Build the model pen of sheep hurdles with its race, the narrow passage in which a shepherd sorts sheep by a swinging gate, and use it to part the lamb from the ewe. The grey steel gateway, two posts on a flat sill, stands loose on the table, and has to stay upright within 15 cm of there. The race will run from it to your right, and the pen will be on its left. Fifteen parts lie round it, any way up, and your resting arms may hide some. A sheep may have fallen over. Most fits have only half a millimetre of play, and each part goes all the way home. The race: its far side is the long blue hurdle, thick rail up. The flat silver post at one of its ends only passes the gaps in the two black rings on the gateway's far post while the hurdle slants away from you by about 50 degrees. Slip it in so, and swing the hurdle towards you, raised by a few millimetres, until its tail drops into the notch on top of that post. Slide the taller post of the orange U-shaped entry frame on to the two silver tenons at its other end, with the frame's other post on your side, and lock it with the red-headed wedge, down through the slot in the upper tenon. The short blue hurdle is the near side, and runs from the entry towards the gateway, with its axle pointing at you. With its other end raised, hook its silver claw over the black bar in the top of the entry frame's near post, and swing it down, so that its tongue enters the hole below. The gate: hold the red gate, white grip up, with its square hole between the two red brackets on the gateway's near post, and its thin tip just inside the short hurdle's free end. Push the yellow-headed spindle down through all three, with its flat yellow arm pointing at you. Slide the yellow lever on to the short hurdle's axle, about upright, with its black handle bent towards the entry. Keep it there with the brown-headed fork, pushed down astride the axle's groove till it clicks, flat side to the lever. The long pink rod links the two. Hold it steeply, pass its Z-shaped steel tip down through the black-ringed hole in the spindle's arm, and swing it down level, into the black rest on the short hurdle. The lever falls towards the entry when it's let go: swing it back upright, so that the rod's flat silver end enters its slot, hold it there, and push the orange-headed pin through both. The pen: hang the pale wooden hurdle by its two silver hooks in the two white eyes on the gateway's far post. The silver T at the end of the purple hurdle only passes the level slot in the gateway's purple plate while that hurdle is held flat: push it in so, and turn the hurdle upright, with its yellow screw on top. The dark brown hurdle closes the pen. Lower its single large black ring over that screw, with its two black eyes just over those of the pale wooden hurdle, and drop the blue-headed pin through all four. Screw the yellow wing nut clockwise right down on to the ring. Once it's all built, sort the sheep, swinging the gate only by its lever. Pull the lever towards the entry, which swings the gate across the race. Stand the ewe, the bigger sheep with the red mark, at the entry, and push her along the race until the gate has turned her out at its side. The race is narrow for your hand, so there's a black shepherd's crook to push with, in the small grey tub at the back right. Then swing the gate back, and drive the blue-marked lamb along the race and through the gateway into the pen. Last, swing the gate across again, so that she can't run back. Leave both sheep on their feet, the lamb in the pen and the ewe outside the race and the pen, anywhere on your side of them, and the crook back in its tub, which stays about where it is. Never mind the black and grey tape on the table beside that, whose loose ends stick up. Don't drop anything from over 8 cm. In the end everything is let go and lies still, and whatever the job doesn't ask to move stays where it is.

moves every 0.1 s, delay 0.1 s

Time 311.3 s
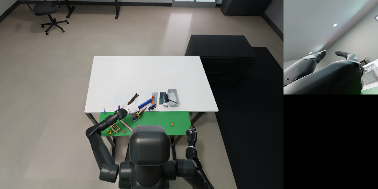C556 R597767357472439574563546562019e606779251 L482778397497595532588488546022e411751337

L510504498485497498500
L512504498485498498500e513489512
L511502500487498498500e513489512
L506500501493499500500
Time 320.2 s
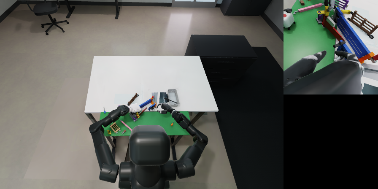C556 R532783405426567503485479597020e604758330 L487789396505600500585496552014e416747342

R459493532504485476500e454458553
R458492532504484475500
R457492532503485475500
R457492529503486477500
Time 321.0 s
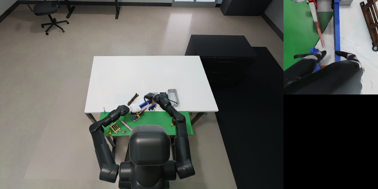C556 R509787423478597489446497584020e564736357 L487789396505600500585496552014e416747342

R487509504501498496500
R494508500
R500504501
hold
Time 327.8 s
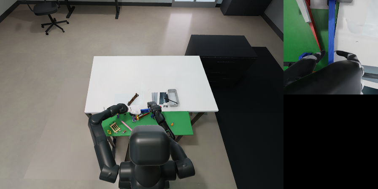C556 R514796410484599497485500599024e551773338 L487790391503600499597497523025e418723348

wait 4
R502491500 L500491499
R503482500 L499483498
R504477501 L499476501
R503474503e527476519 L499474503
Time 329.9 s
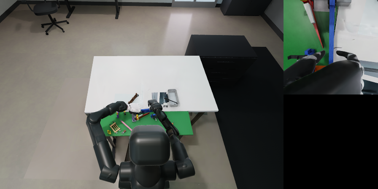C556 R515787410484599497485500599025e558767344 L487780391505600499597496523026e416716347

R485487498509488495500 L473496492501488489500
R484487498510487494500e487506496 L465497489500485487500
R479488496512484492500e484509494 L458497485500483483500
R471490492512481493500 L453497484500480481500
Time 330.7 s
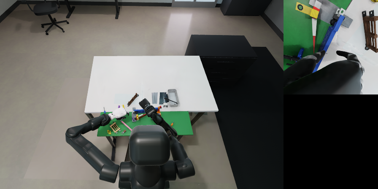C556 R498779406499597524442480579025e554768343 L464774381546588514569455556026e387723322

R475501492514480490500 L451501479499479481500
R476502493514480490500 L452501478498480481500
R476503494514480490500 L452502478498480482500
R476504495514480490500 L452502478498480482500e484508457
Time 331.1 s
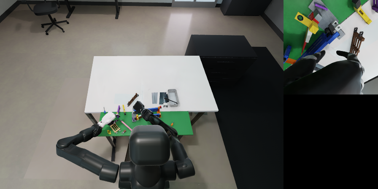C556 R488780403501591542420475555025e555768343 L447771375563571530537438570026e378726305

R475505494514480490500 L454502478499480481500e487508460
R474506493514480490500e505485510 L454504477498480481500
R474507493514479490500e505481513 L457506477497481482500
R477507496515480489500 L460502479498482483500
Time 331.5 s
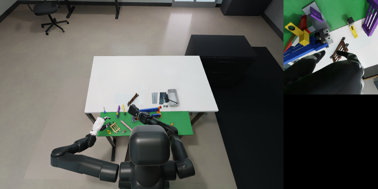C556 R476783399496581558406478525025e556765345 L430769368570552549499432573026e373728292

R478508498515480489500 L467502482499486486500e496508473
R476512495514480489500 L474503485499489489500e497509474
R477514495513481490500e493480511 L478506487498490491500
R477515494512482491500e490479511 L482508487497492492500
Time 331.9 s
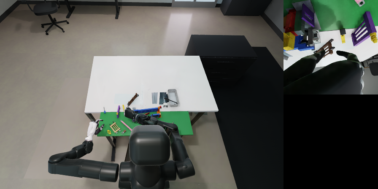C556 R468787397489569571401489495025e555760348 L419767363568537563473433569026e372730284

R482513497511486493500 L491504492498496496500
R484512499510488494500 L497502496
R490515501505493497500 Le500507488
R494515504502498499500 Le500509486
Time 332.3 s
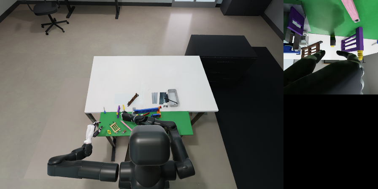C556 R461793396480561577403500475025e551756350 L416767361567535566466436569026e372730281

R498509504e494497501 L498504497
R498504500e497495502 L499508496
L500504498
R499498500
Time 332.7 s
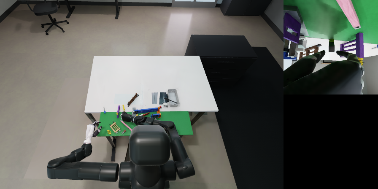C556 R460797397481560577403501475025e549756350 L415768360567535566465437569026e372732278

hold
hold
hold
hold
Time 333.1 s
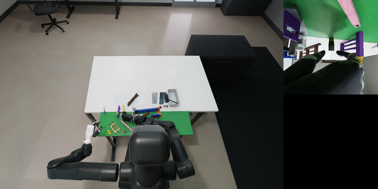C556 R460796397480560577403501475025e549755350 L415768360567535566465437569026e372732278

hold
R500502501
R499505503
R500506504
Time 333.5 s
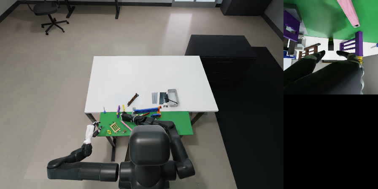C556 R460796397480560577403501474025e549755350 L415768360567535566465437569026e372732278

R499507503
R499507503
R499507502
R499507502500499499500
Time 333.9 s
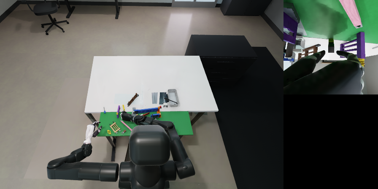C556 R460798399480560577403500475025e548756350 L415768360567535566465437569026e372732278

R499508503e495498501
R500507503
R500506503
R498504503
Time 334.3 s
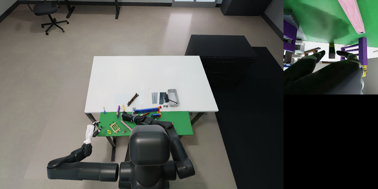C556 R460801400480560577403501474025e546756350 L415768360567535566465437569026e372732278

R499505503
R499503501500500500472
R499502500500500500472
R500501499500500500492
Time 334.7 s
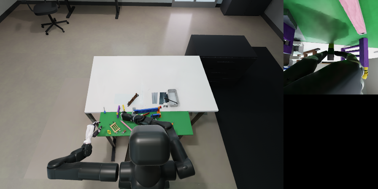C556 R460802401480560577403501474014e545756349 L415768360567535566465437569026e372732278

R500501500500500500492
R500500500500500500492
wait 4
R501492501
R502483502500501499492
R508466502496503502492
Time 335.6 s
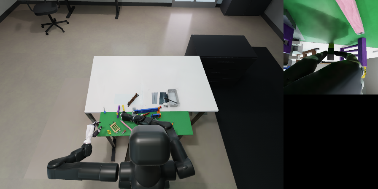C556 R459801400479561577404501474014e546755350 L415768360567535566465437569026e372732278

R516451505492505505492
R525442507489508509492
R532440508486510511492
R538446507484511512492e541473508
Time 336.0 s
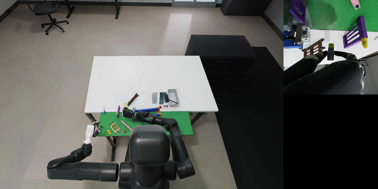C556 R465785400480570568402489483014e555749353 L415768360567535566465437569026e372732278

R541452507483513512492e541476505
R543457508484514512492
R541459506484514514492
R542466503483514514492
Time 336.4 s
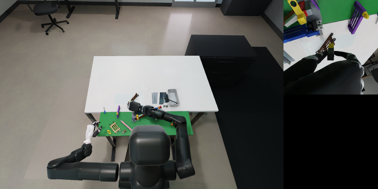C556 R477769401478582553404473502014e567742355 L415768360567535566465437569026e372732278

R543472501482514513492
R543478500482514513492
R543480499482515513492
R543485496482515513492
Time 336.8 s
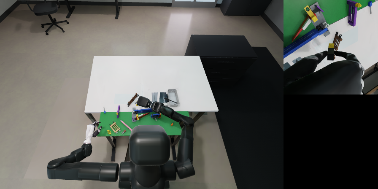C556 R491757400470588536413459528014e580741353 L415768360567535566465437569026e372732278

R543487495482514514492
R543492493482514513492
R544495493482515513492
R543499489481514513492
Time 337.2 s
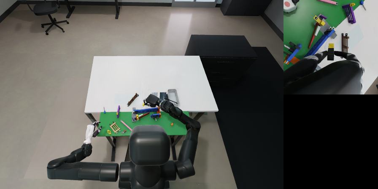C556 R508751398457589517432456558014e593743346 L415768360567535566465437569026e372732278

R543502487481514513492
R542508486481514512492
R542511484481514512492e521525471
R539517482481514512492e500550470
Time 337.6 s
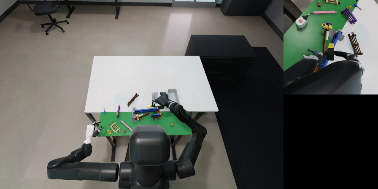C556 R523750393443582504452464580014e601750338 L415768360567535566465437569026e372732278

R535521480481513513492
R527531475479512516492
R523536472478511518492
R520542475481510516492
